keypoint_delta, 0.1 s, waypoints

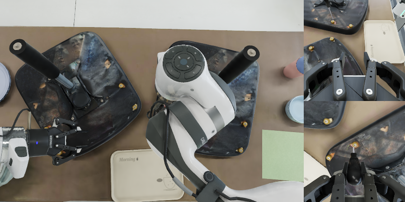R 60 649 110, 1 100 -1, 66 0 75, 26. L -209 643 -26, 73 68 4, 5 0 -100, 45. Camera 874, 1 99 15, 100 -1 0

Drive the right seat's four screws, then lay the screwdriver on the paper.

R498498508516501518481501479 L499502500502498497501497506
